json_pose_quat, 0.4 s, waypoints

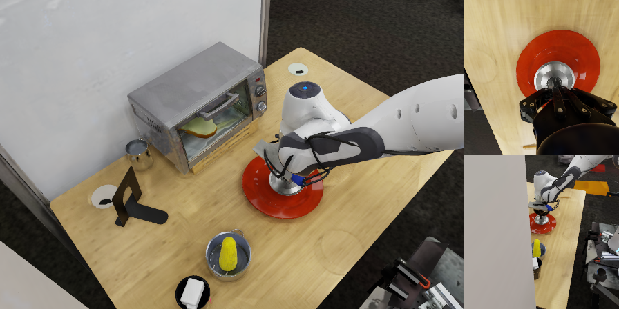R 576 -25 69, 0 -1 -100, 100 -1 0, 4. Camera 262 486 902, 46 -42 -78, -67 -74 0
{"arm": {"position": [0.576, -0.025, 0.069], "rotation": [0.005, 0.712, 0.702, -0.005], "gripper": 0.004}}

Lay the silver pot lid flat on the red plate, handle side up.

{"arm": {"position": [0.591, -0.023, 0.033], "rotation": [-0.001, 0.704, 0.711, 0.003], "gripper": 0.000}}
